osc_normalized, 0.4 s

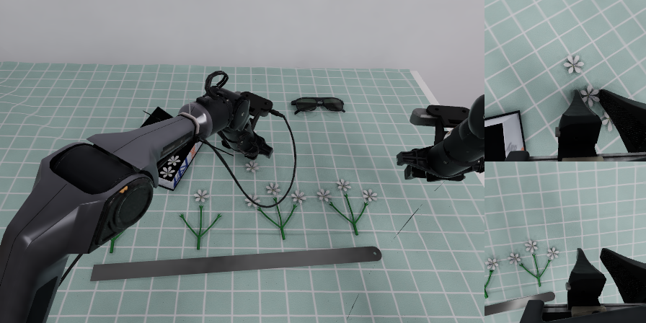R 372 -341 82, 31 -8 -95, -12 -99 4, 36. L 487 -2 13, 36 -23 -90, -53 -85 1, 36. Camera 26 34 542, 63 -3 -78, -1 -100 4

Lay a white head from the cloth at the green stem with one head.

[0.000, 0.000, 0.000, 0.000, 0.000, 0.000, 0.28, 0.007, 0.006, 0.010, -0.003, -0.003, 0.008, 0.32]
